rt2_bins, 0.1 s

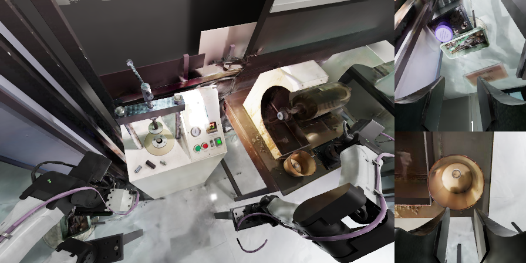R 145 -576 141, 9 -53 -85, -98 -18 0, 34. L 157 266 104, 0 0 -100, -98 21 1, 44. Camera 52 -1 732, 43 -17 -89, -20 -98 10

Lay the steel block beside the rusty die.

1 128 128 128 128 128 128 157 128 128 128 128 128 128 128
